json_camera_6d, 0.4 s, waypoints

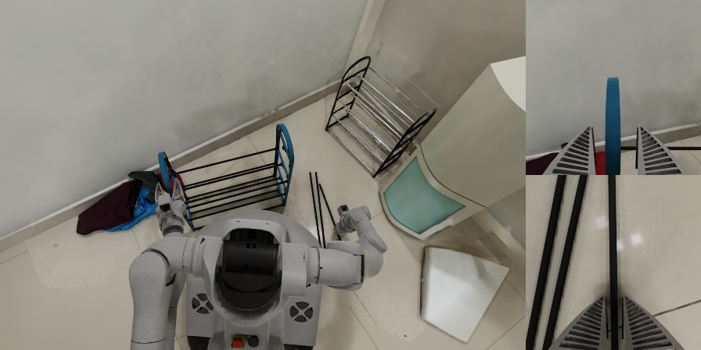R 404 301 1651, -5 35 93, 97 -20 12, 19. L -367 35 1188, -28 -65 71, 96 -25 15, 57. Camera 1618, 2 -46 -89
{"right": {"position": [0.404, 0.301, 1.651], "rotation": [-0.229, -0.915, 0.333, 0.972, -0.199, 0.122], "gripper": 0.019}, "left": {"position": [-0.367, 0.035, 1.188], "rotation": [-0.078, -0.720, -0.689, 0.956, -0.251, 0.154], "gripper": 0.057}}

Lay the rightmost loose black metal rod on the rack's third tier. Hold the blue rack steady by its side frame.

{"right": {"position": [0.404, 0.301, 1.655], "rotation": [-0.236, -0.913, 0.333, 0.971, -0.205, 0.126], "gripper": 0.015}, "left": {"position": [-0.367, 0.035, 1.188], "rotation": [-0.078, -0.720, -0.690, 0.956, -0.251, 0.153], "gripper": 0.056}}
